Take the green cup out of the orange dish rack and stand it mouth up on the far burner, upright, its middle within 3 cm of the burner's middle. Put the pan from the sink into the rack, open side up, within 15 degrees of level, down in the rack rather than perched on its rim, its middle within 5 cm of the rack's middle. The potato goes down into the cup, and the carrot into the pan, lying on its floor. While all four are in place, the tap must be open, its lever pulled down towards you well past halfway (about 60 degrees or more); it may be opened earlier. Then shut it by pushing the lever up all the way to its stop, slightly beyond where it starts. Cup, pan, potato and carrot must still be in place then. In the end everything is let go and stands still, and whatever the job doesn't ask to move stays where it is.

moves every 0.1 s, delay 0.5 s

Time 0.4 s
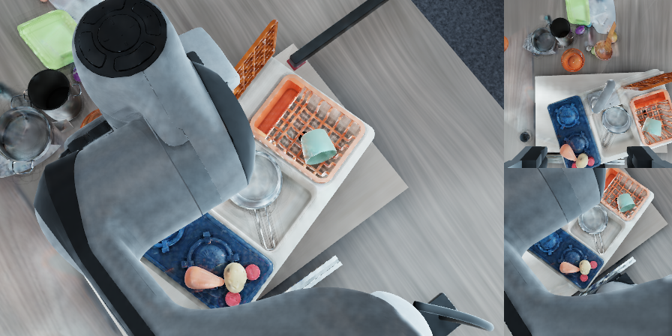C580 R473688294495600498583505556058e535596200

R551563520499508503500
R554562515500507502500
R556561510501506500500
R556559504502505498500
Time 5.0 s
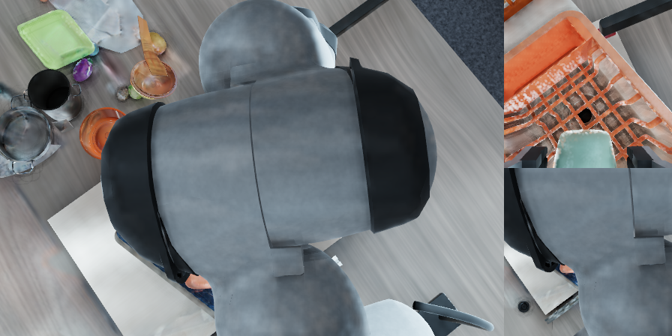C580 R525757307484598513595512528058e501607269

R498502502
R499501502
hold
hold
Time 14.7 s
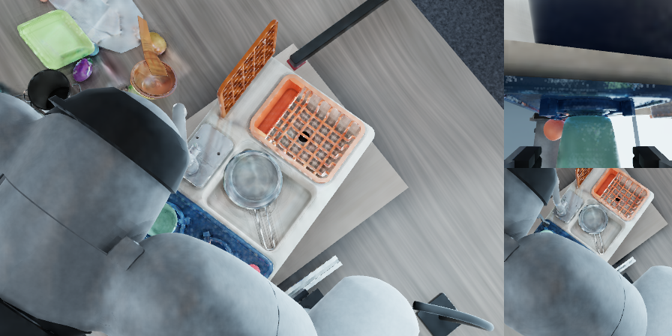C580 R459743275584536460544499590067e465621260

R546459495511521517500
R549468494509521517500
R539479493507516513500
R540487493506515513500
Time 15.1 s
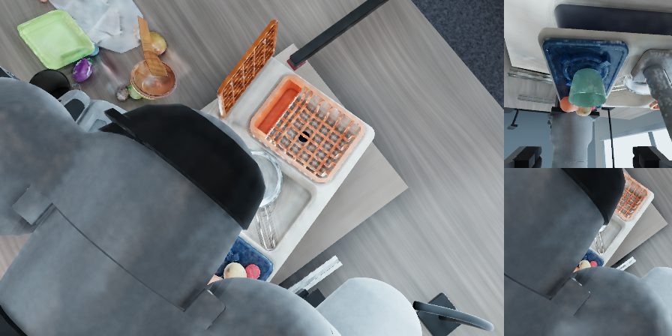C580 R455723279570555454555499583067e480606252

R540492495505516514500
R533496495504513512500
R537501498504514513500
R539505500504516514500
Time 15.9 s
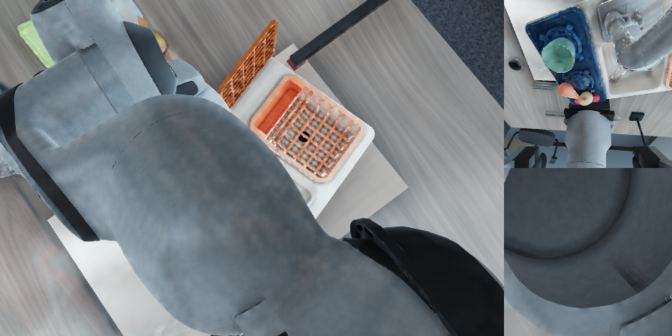C580 R477709280534575444581507558067e510592234

R530522504503515510500
R529527506504515509500
R526528507504515508500
R525534508504516506500
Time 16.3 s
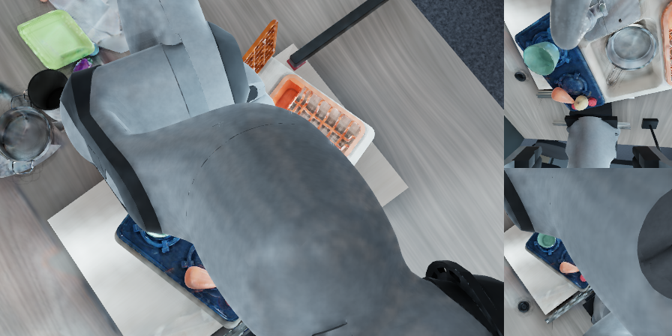C580 R488711282517580442588514545067e517591230

R523539509505516504500
R521540509505515503500
R520543508506516501500
R518544508506516499500
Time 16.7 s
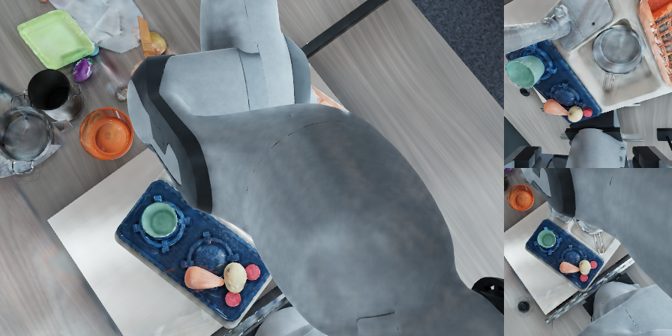C580 R498718284500583444593521531067e520591230

R515539506506514497500
R512536504506513495500
R509532503507511494500
R507528502507510494500
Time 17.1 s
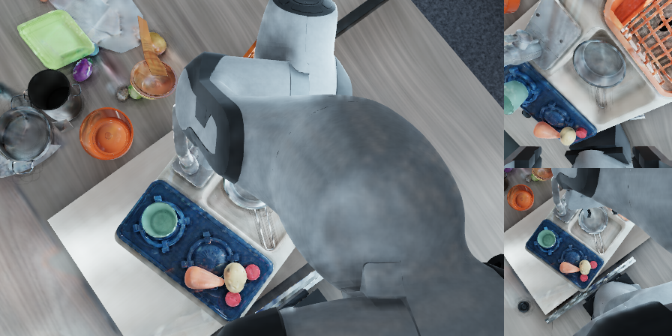C580 R504727287487586450596523515067e519592236

R504523501506508495500
R501520500505506495500
R500516499505505495500
R499515499505504495500
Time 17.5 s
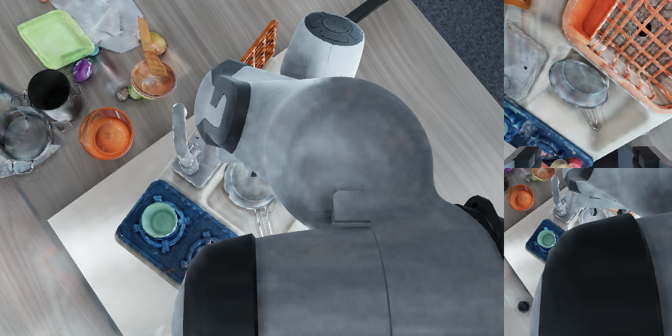C580 R509738289481589459598520499067e515594245

R498513498505504495500
R498513498505504495500
R498513498505504494500
R498510498503502495500
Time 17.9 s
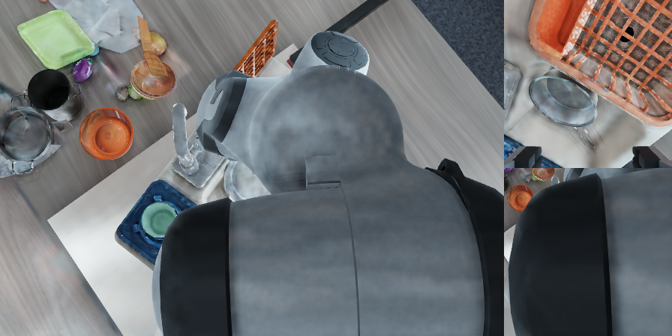C580 R511745290482593467598515490067e512595250

R498507498502500497500
R498504498
R498502499
R498502499
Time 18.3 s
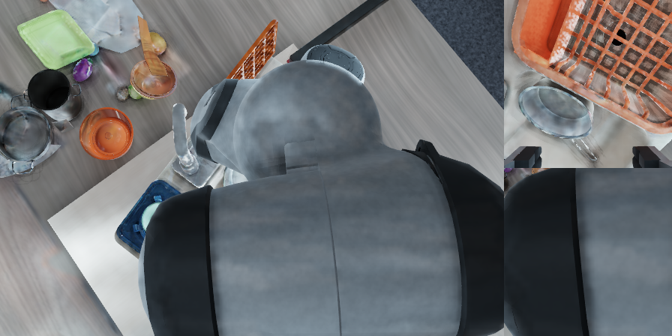C580 R511748290484595472598512484067e510597253

R498502499
R498502499
R498501498
hold
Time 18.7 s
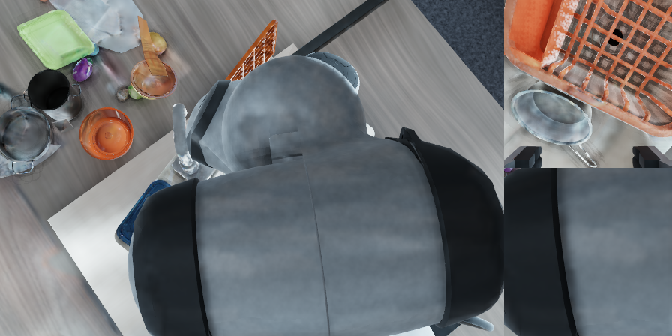C580 R511750290486595474598510482067e508597254

hold
hold
hold
hold
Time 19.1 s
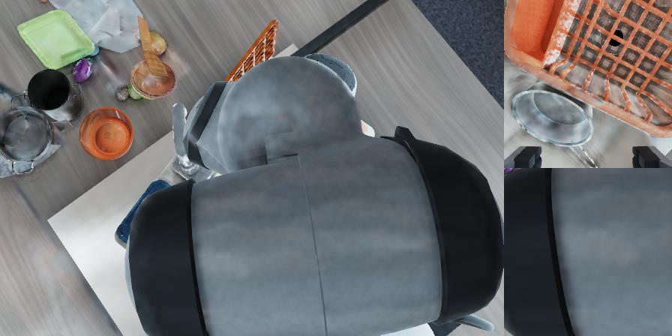C580 R510750290487596475598509483067e508598254

R501503500500500500460
R501506500501500500460
R501508499501500500473
R500508499501499500494
R501509499501499500508
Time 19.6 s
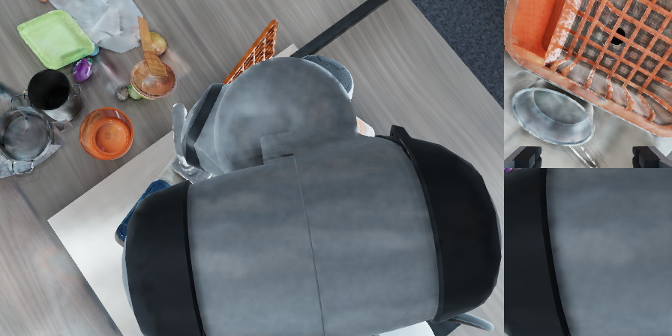C580 R510750290487596475598509483067e507598255

R501509499
R502510499502500501500
R502508501
R502509501
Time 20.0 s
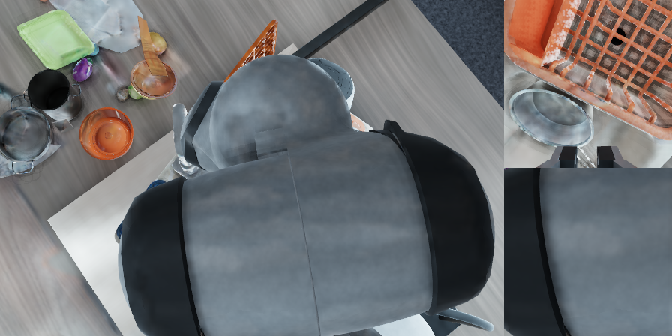C580 R510751289487596476598509483018e506598256

R501509502
R500510503
R500509505
R500510506
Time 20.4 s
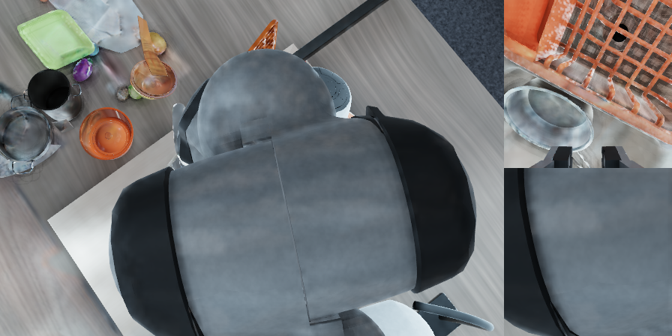C580 R510754288487597477598509484021e504600258

R500511506
R499512506
R499510505
R499511506
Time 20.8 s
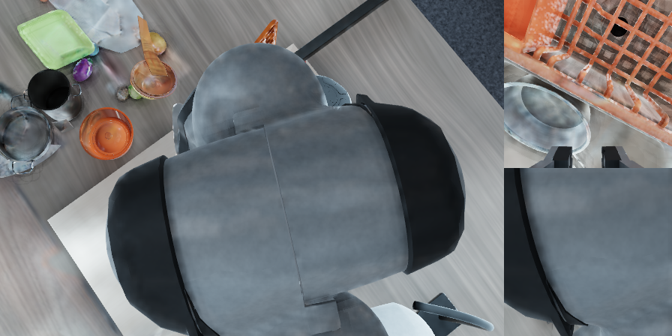C580 R510756287487597478598509485021e504601260

R499511506
R499512506
R499510506e495510513
R499508506e496507510
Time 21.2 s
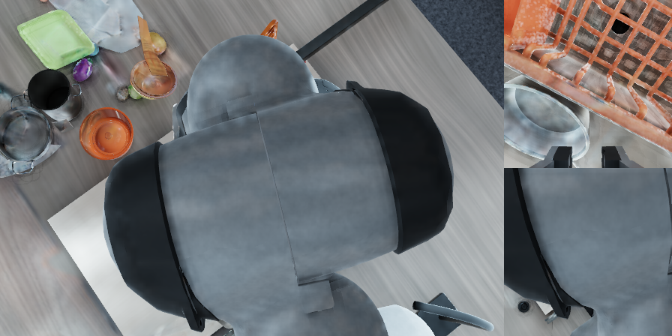C580 R510758287487597478598509485021e503603263

R499505507
R498503507
R498502507
R498501506
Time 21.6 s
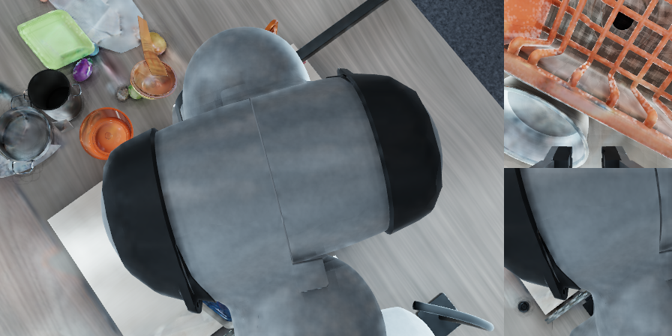C580 R510760286487597478598509485021e502605266

R498501505
R498501503
R499501501
hold
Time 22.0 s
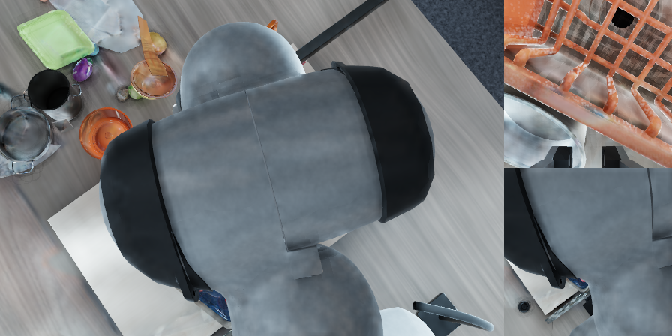C580 R511762287487597478598509484021e501606268

hold
hold
hold
hold
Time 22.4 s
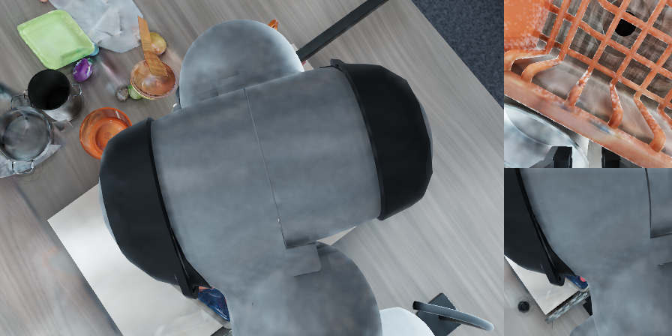C580 R510762288487597478598510485021e501606268

hold
R499499500500500500494
R499499500501500500494
R500499500501500500491
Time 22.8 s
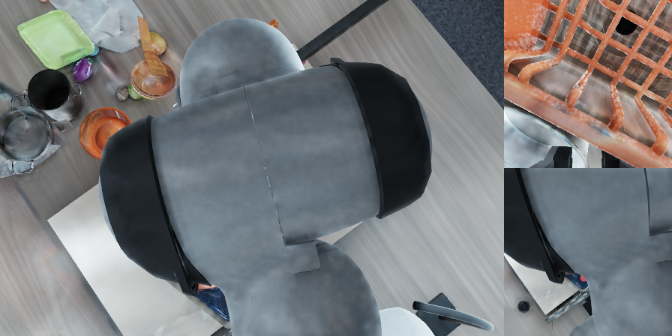C580 R510762288487597478598510484021e501607269

R500499500500500500494
R500499500500500500495
R500499500500500500495
R500499501500500500495
R500499501500500500495
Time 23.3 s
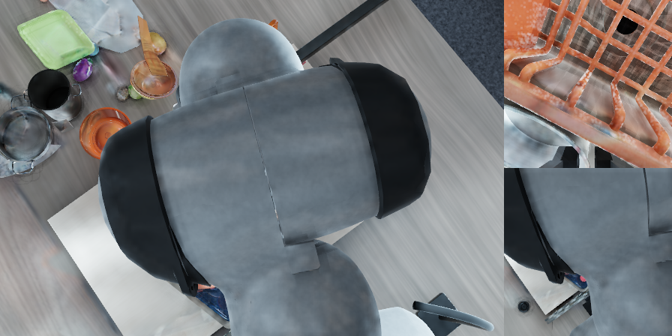C580 R510762288486597478598510484011e501607269

R500491501500500500504
R500482500
R500469500
R500458500
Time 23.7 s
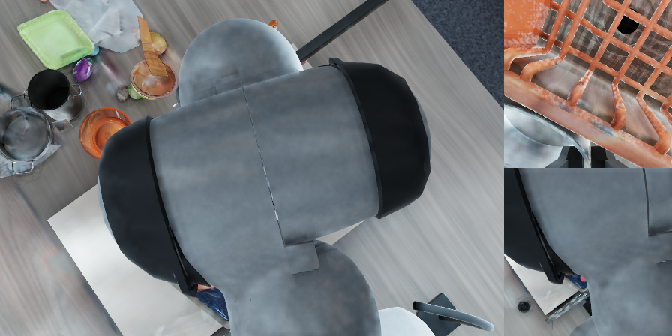C580 R510762288486597478598510484005e501607268

R503451504498499504500
R507447508496497508500
R520451521492495509500
R532458530488494508500
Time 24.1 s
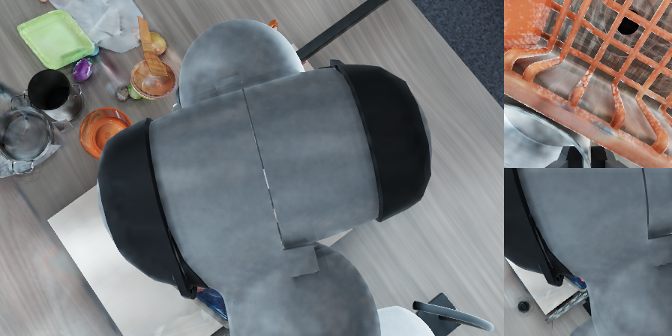C580 R510761288487596477598510486005e501605267

R542471537484494504500
R548483542482494500500
R547498539481494496500
R544510534480494494500
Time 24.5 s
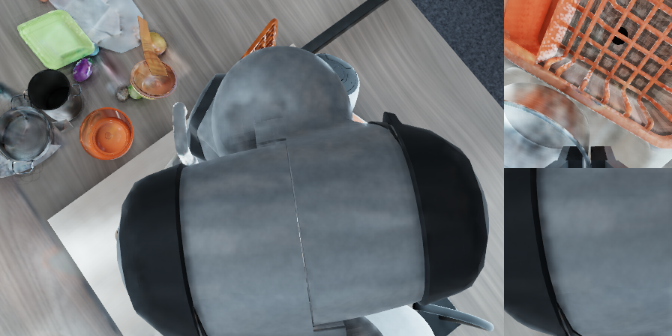C580 R512750291485595472599512490005e507599257

R533524523483494493500
R524533515486494494500
R515529508490495496500
R508520504493496497500
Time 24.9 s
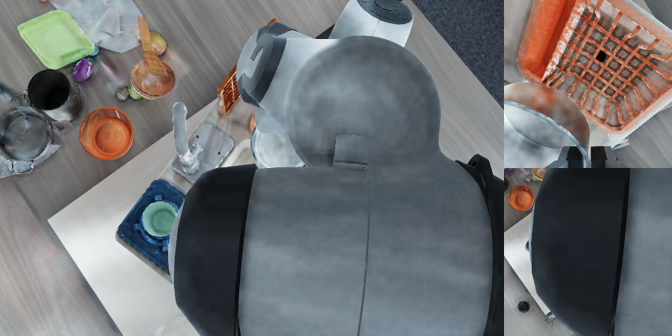C580 R523739301480589460598519492005e514597254

R504511503496497499500
R502504502
R501501502
hold
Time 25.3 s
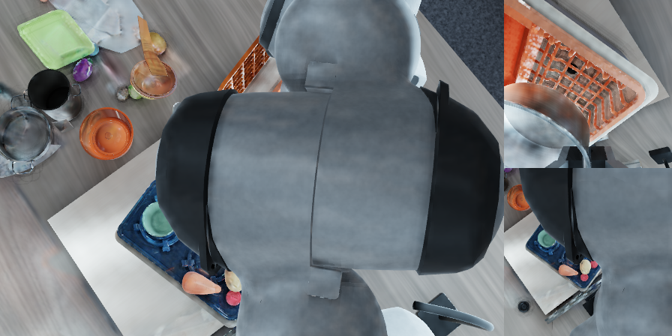C580 R532743307486584447599513494005e510604267

hold
R502501500
R502501499
R501501499
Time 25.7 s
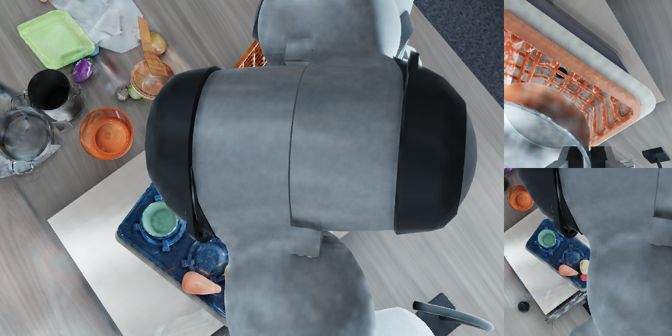C580 R533746308489582444599511495005e508608272

hold
hold
hold
hold
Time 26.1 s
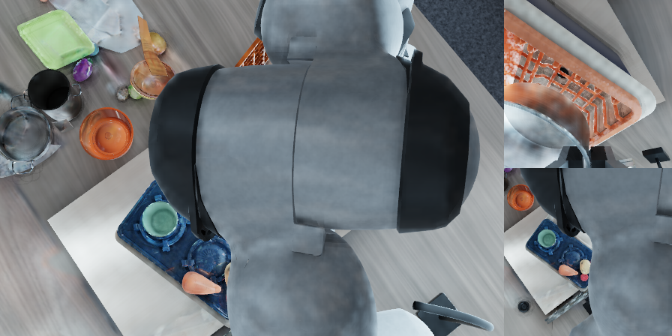C580 R534746308488582443599512496005e508608272

hold
R501502501501500499500
R501505501502500499500
R502508502504500498500
R502510503505500498500
R502512502505500498500
R500512500504500499500
R500513499503501499500
R499513499503501500500
